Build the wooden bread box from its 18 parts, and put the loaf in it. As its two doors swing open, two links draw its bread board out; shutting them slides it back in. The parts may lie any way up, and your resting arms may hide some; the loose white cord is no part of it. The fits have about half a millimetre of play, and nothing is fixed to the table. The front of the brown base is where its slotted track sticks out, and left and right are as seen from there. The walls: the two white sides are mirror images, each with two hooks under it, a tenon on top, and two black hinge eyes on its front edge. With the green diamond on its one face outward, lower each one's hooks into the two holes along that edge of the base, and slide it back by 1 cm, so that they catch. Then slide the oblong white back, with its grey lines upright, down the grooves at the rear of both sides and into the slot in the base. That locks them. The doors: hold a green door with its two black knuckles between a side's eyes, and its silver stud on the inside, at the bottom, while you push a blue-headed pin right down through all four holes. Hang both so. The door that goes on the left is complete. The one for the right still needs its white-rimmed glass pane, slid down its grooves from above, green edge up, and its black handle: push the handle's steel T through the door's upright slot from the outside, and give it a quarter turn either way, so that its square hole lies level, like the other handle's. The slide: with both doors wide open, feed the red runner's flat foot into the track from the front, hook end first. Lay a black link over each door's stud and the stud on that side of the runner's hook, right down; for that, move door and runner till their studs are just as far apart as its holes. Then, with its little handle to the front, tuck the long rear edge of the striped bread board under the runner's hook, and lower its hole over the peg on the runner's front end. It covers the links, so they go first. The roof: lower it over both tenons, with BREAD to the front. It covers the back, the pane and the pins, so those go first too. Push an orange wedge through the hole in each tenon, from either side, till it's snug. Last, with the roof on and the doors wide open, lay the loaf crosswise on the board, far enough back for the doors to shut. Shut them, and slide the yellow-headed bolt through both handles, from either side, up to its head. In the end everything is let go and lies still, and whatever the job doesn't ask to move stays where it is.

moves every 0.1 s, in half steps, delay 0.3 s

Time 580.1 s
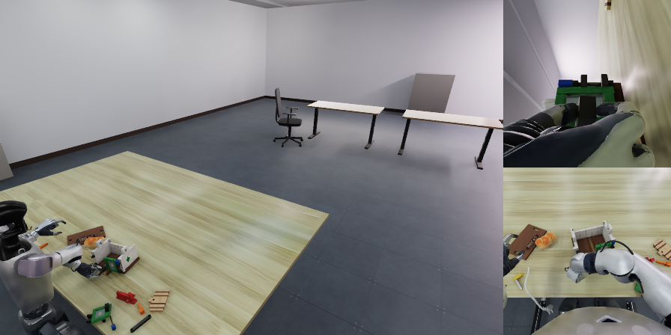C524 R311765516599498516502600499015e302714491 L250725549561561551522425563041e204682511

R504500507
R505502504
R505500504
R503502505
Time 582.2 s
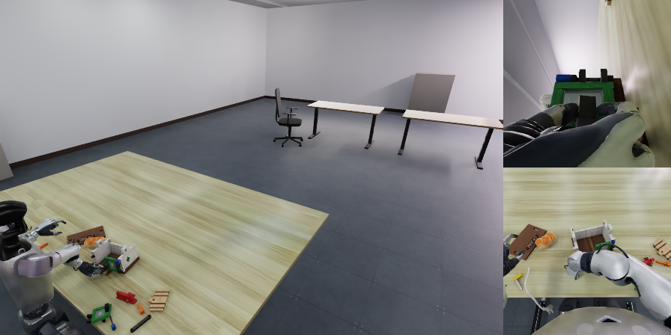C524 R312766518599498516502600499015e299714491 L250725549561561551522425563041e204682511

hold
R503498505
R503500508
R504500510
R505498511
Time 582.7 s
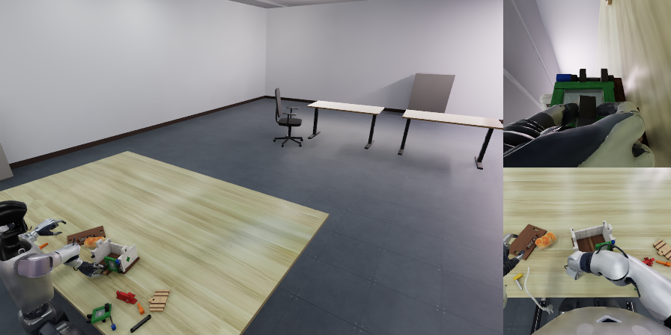C524 R312765518599498517503600498015e298714491 L250725549561561551522425563041e204682511

R505498511
R505500511
R504500510
R503500505
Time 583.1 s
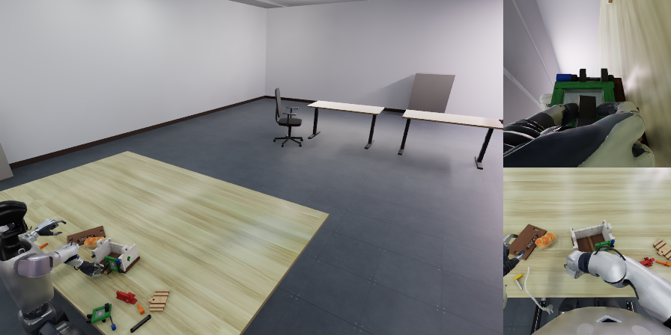C524 R312766519599498517503600498015e296714491 L250725549561561551522425563041e204682511

hold
hold
hold
hold
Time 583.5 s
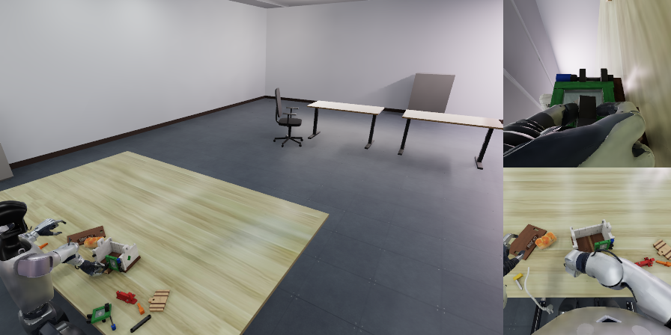C524 R312765520599498517502600498015e294714490 L250725549561561551522425563041e204682511

R501500502
R503500501
R503500501
hold
R503498501
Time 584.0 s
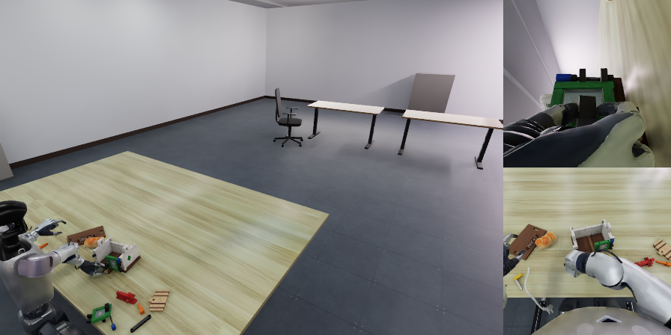C524 R312766520599498517503600498015e294714490 L250725549561561551522425563041e204682511

R501498502
R499498503
R500498504
R502498503
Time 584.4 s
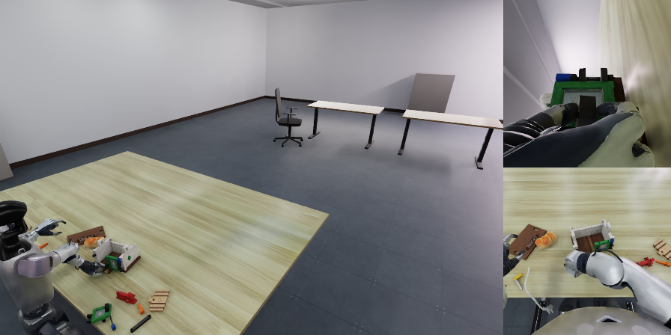C524 R312766521598497518503600499015e295714490 L250725549561561551522425563041e204682511

R500500504
hold
hold
R501498502
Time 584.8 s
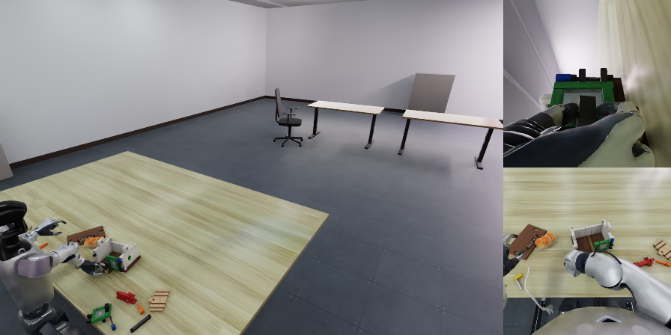C524 R312766521599498517502600499015e293714490 L250725549561561551522425563041e204682511

hold
R504500502
R504500502
R506500501
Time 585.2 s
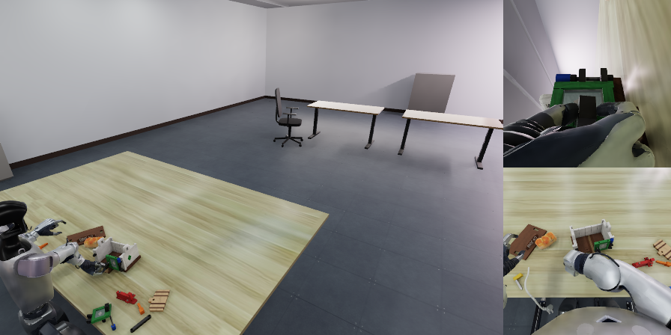C524 R312766521599498517502600499014e292715490 L250725549561561551522425563041e204682511

R504500500
hold
hold
hold
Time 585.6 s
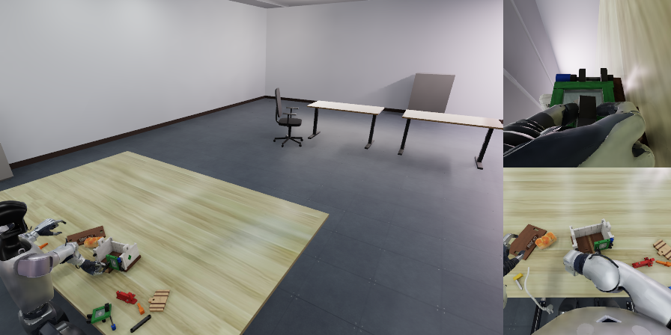C524 R312766522599498517502600499014e292715490 L250725549561561551522425563041e204682511

R498500501
R499498503
R501500502
R498500504
hold
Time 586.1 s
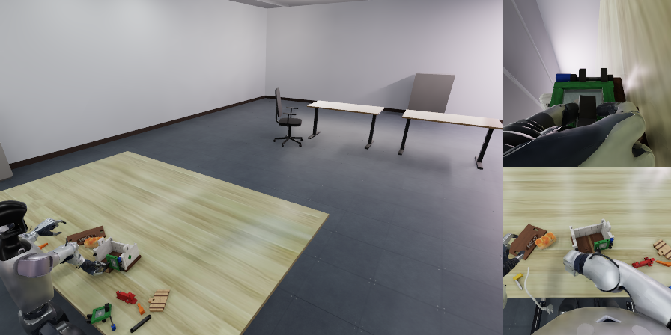C524 R312766522599498517502600499014e291715490 L250725549561561551522425563041e204682511

hold
hold
R502500503
R504500502
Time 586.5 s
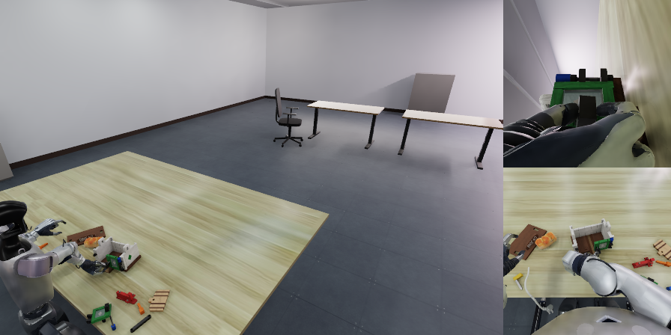C524 R312766522599498516502600499014e290715489 L250725549561561551522425563041e204682511

R506500501
R504500500
R504500500
hold
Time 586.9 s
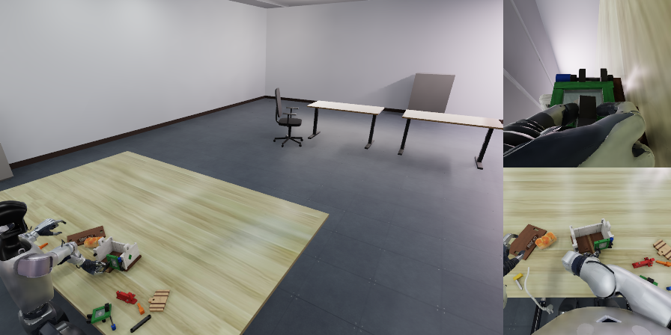C524 R313766522599498517502600499014e289716489 L250725549561561551522425563041e204682511

R503500501
hold
R501500502
hold
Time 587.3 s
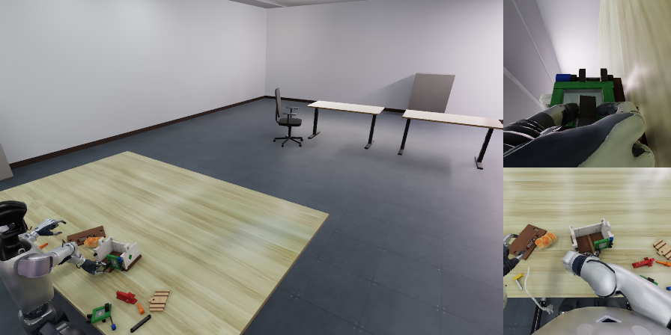C524 R313766522598497518503600499014e289715489 L250725549561561551522425563041e204682511

R499500503
hold
R500500504
hold
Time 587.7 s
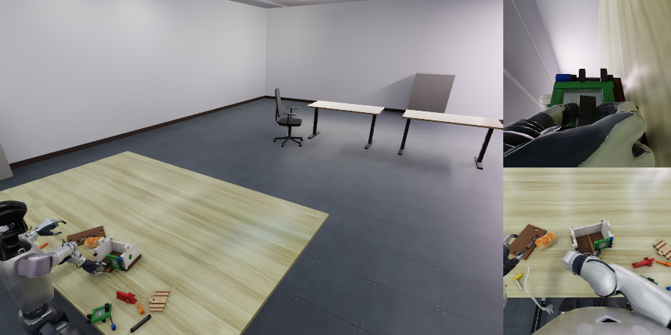C524 R313766523598498517502600499014e289715489 L250725549561561551522425563041e204682511

hold
hold
hold
hold
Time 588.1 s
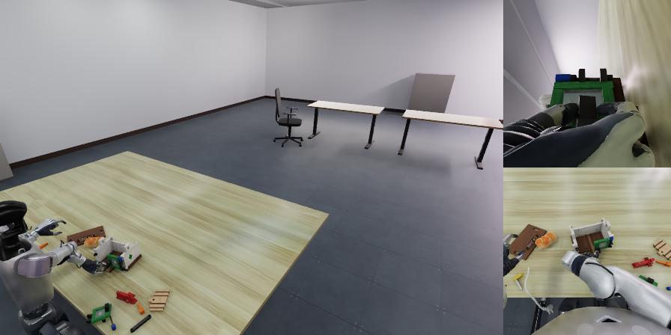C524 R313766523599498517502600499014e288716488 L250725549561561551522425563041e204682511

R503500501
hold
R504500500
R504500500
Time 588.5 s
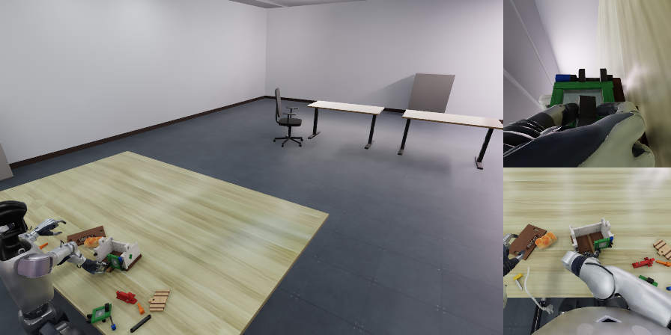C524 R313766523599498517502600499014e288716488 L250725549561561551522425563041e204682511

R503500501
R499500503
hold
R499500503
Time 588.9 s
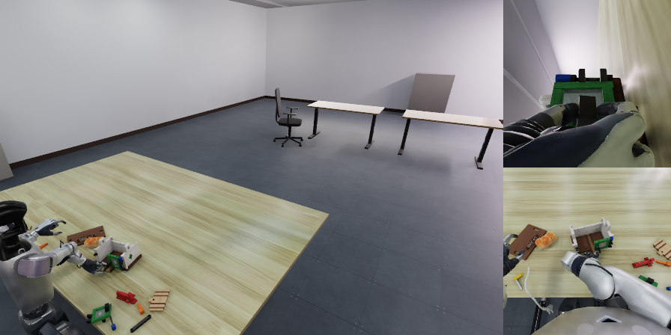C524 R313766523598498517502600499014e288716488 L250725549561561551522425563041e204682511

R498500504
R496500505
R496500505
R496500505
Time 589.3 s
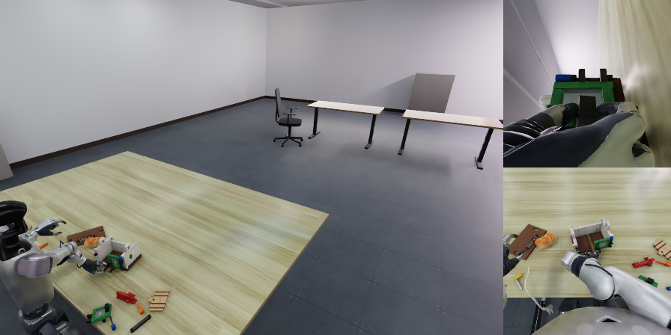C524 R313766523598498517502600499014e288716488 L250725549561561551522425563041e204682511

R496500505
R495498503501498502490
R495498503
R495498503
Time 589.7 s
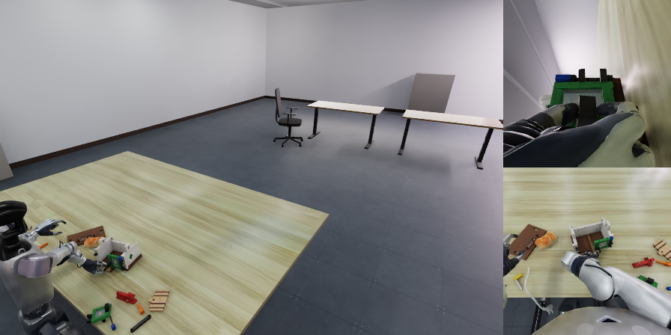C524 R313766523598498517502600499014e288716488 L250725549561561551522425563041e204682511

R495498503
R495498503
R495498503
R497500502
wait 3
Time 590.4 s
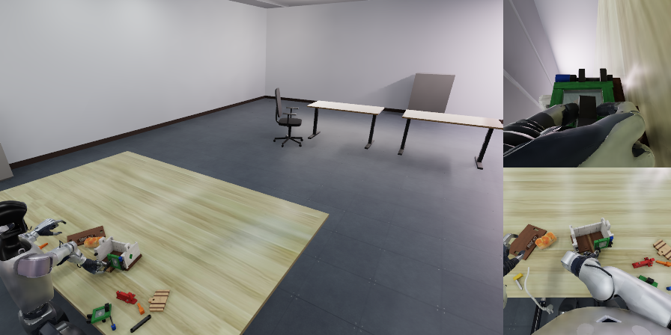C524 R313766523598499518501600499014e288716488 L250725549561561551522425563041e204682511

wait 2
R498500501
R497500502
R497500502
R495500503
R495500503
R498500504
hold
R501500502
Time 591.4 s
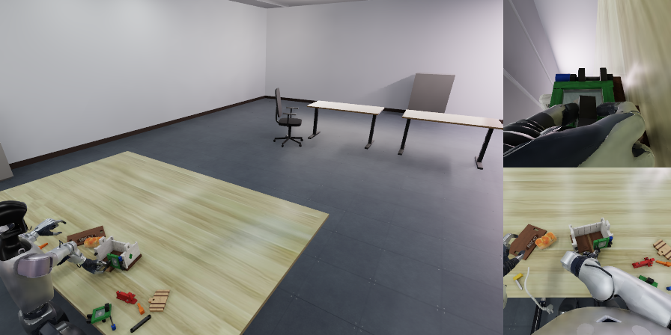C524 R313765524598499518501600500014e287716488 L250725549561561551522425563041e204682511

hold
R503500501
R506500501
R507500500
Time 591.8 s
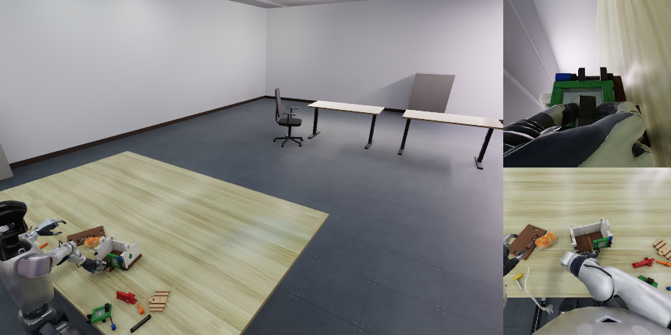C524 R313765524598499519501600500014e287716488 L250725549561561551522425563042e204682511

R507500500
R510500501
R510500501
R510500501
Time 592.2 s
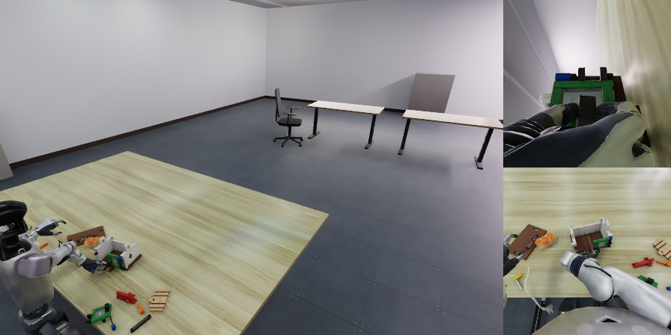C524 R313765524598499519501600500014e287716488 L250725549561561551522425563042e204682511

R510500501
R508500502
R506500501
R504500502
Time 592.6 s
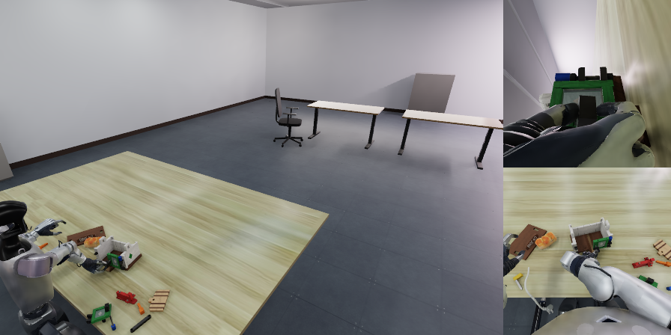C524 R313765524598500519501600500014e287716488 L250725549561561551522425563042e204682511

R502500503
R501500502502500499490
hold
R503500501
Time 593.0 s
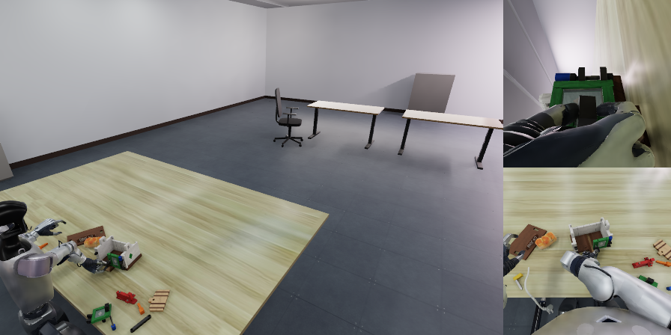C524 R313765524598500519500600500014e287716488 L250725549561561551522425563042e204682511

R504498500
R504500500
hold
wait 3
R503498501
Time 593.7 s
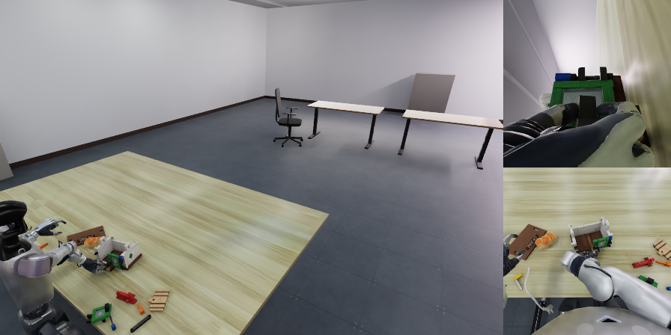C524 R313765525598499519501600500014e287716488 L250725549561561551522425563042e204682511

R504498500
hold
R504498500
R506498501
R507498500
R506498501
R501498502
hold
R498498501
R497498502
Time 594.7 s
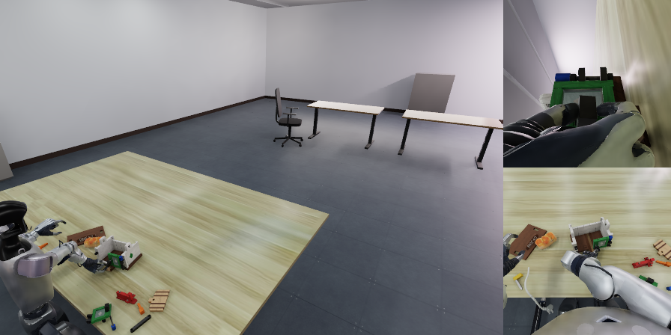C524 R313765525598499519501600500014e288716488 L250725549561561551522425563042e204682511

R495498503
R496498505
R498498504
R496498505
R496498505
R498498504500498500490
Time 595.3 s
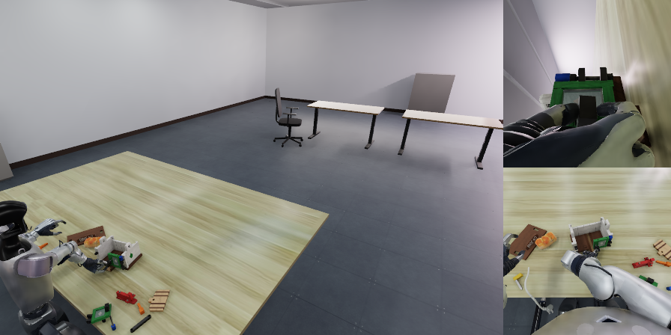C524 R313765525598500519500600501014e288716488 L250725549561561551522425563042e204682511

R498498504
R498498504
R497498502
R497498502
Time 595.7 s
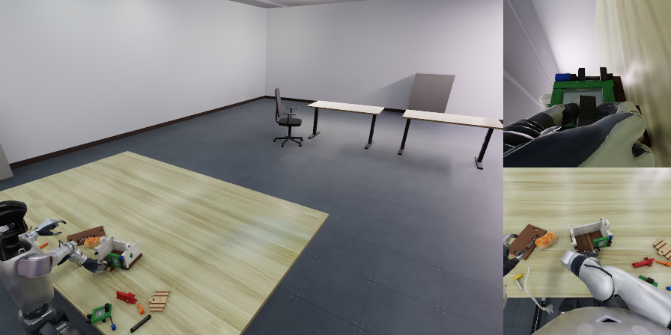C524 R313765525598500519500600501014e288716488 L250725549561561551522425563042e204682511

R497498502
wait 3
L521510503487502494511
L542518506473506491511
L557522511465510487507
L565522508465514489500
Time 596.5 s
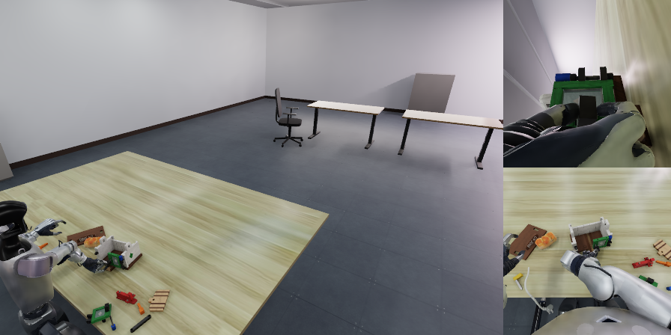C524 R313765525598500520500600500014e288716488 L250725549561561550521426564043e204683511

L562526508463514490500
L558532506461512494500
L555532505460512493500
L556532507459510491500
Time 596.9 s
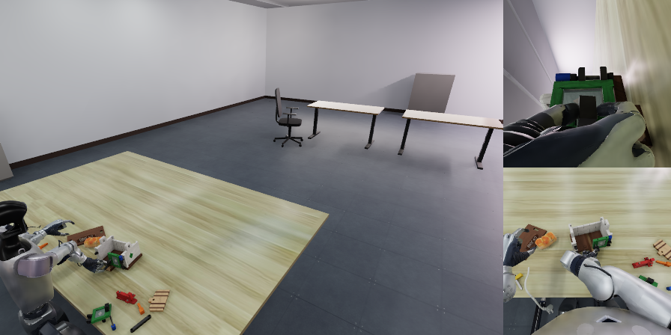C524 R313765525598500520500600501014e287715488 L261729552570564532518441579050e201694509

L553532509459510491500
L553532509460510493500
L553532509461510491500
L556530509460508490500
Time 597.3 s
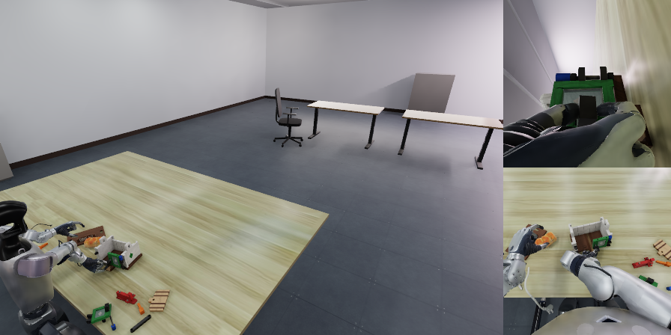C524 R313765525598500520500600501014e287715488 L271734553576564512520460589050e203704511

L551526510463508490500
L544520510469508492500
L534514509474506493500
L523504507485504495500
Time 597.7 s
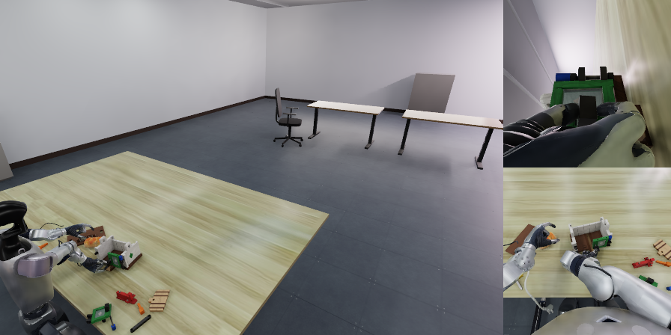C524 R313765525598500520500600501014e287715488 L281740554580560492524481595050e209712515

L520500506490504495500
L520498506491504494500
L522498505490504492500
L522496505491504494500
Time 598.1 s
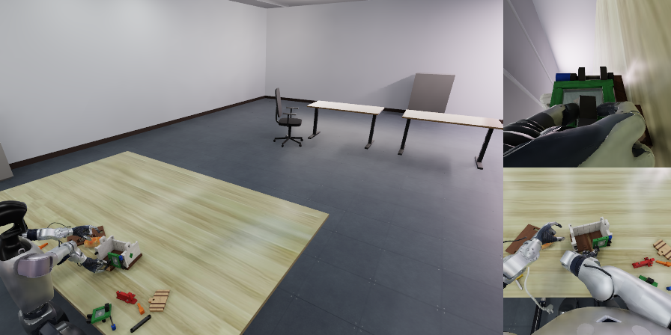C524 R313765525598500520500600501014e287715488 L285743555580557484526491596050e213715517

L522494505491504494500
L522492505493504493500
L519494504493502493500
L514490503497502495500
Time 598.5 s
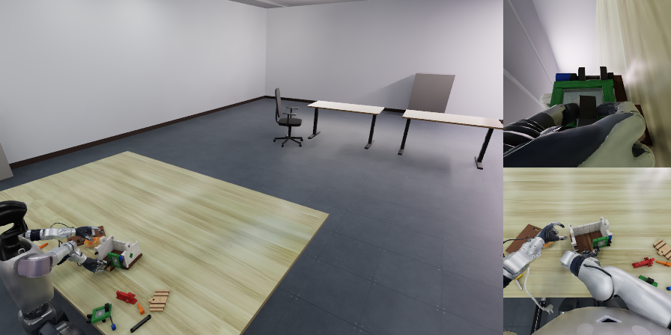C524 R313765525598500520500600501014e287715488 L288745556581554478528498596050e216717518

L511488502
L507486503
L507486503
L507484503
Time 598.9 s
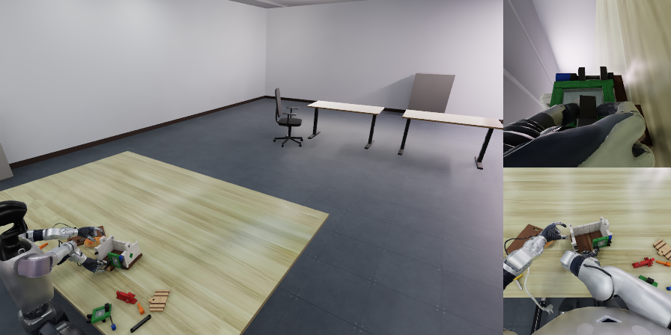C524 R313765525598500520500600501014e287715488 L290746556582552475528502596050e218718519

L507484503
L506486501
L504490502
L503492501
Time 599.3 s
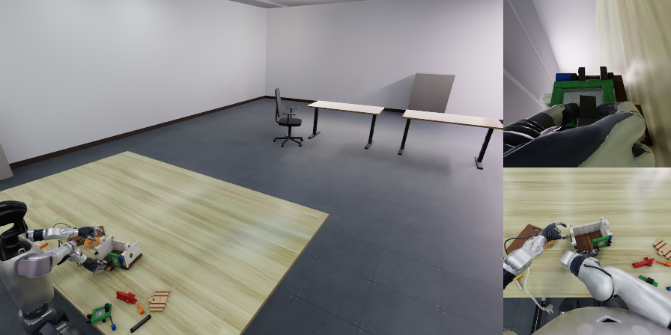C524 R313765525598500520500600501014e287715488 L290745556582552475528502596050e218718519

L501496502
hold
hold
hold
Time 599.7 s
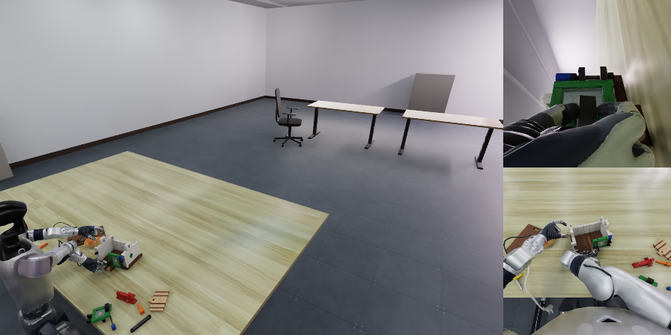C524 R313765525598500520500600501014e287715488 L291744556582551475529501596050e218718519

hold
L509512499
L515520498
L515526498
L511526498
L509522499
L511518498
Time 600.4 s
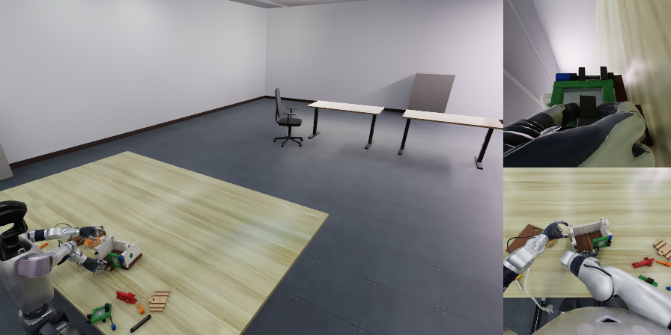C524 R313765525598500520500600501014e287715488 L293745556583549474529502596050e220719520

L506514498
L508514497
L508516497
L510516496
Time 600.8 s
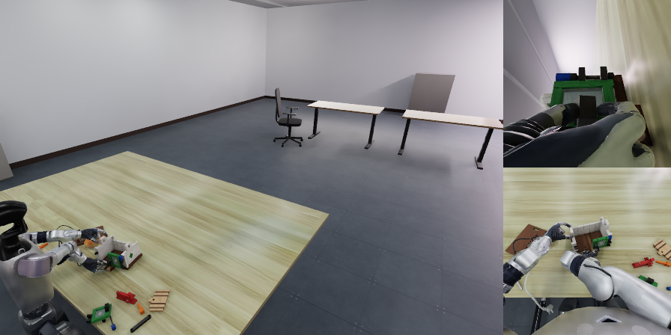C524 R313765525598499520500600501014e287715488 L294748556583550475528502596050e222721519

L505512497
L503506498
L501504497
L501504497
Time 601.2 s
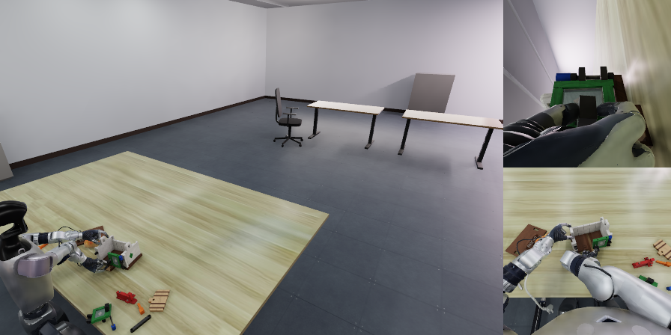C524 R313765525598499520500600501014e287715488 L296751555583550475528502596050e223722519

L501504497
L501504497
L501504497
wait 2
L500502500497500499460
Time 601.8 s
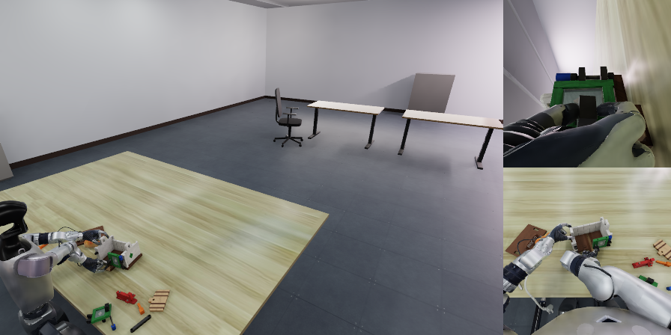C524 R313765525598499520500600501014e287715488 L296751555583550475528501596050e223722519

L500502500497500499460
L498502501497500499469
L498502501498500501469
L498502501500498500469
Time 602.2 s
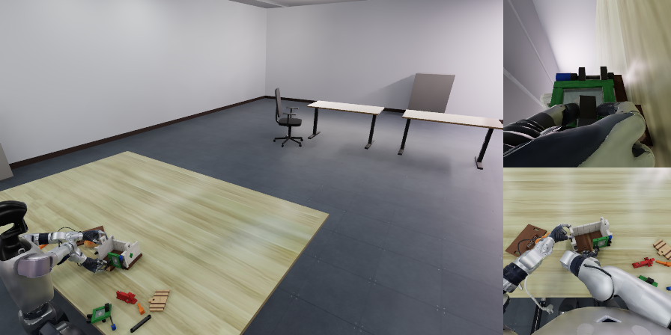C524 R313765525598499520500600501014e287715488 L296751555583550475529501596034e223722519

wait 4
R502500499 L500500500
R503502501
R502500499 L499500498
R504500500
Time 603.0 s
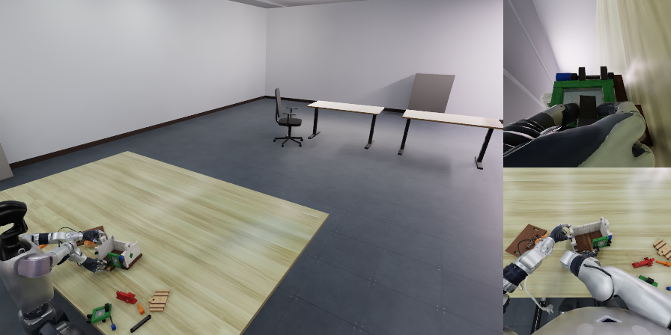C524 R313765525598500520500600501014e287715488 L296751555583550475529501596034e223722519

R503500501
R500498500
hold
R498500501 L499500498
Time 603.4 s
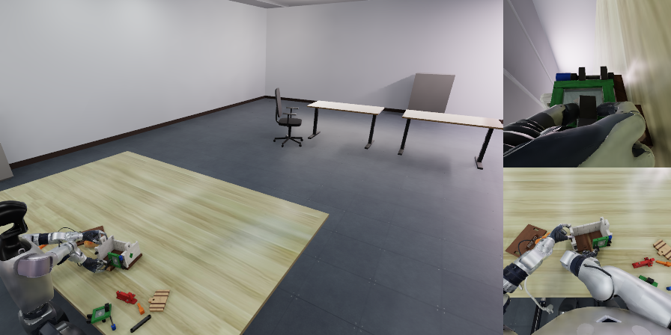C524 R313765525598500520500600501014e287715488 L296751555583550475528501596034e223722519

hold
R498502501 L499500498
R500504500
R500504500 L499500498
R502504499
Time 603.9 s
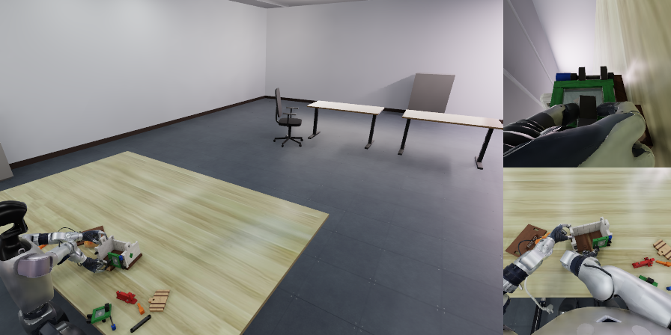C524 R313765525598500520500600501014e288715488 L296751555583550475528501596034e223722519

R503504501
R504502500 L499500498
R502500499
L499500498
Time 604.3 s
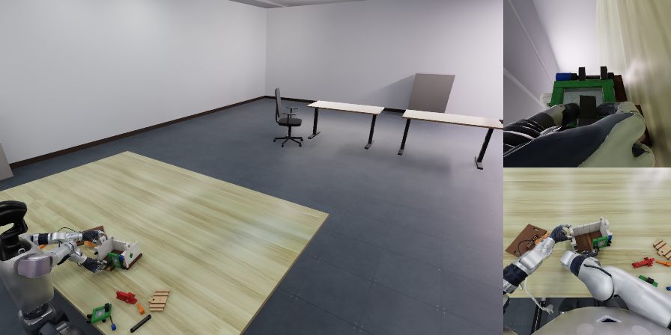C524 R313765525598500520500600501014e288715488 L296751555583550475528501596034e223722519

R500498500 L499500498
L501500497
R500498500 L501500497
R498498501
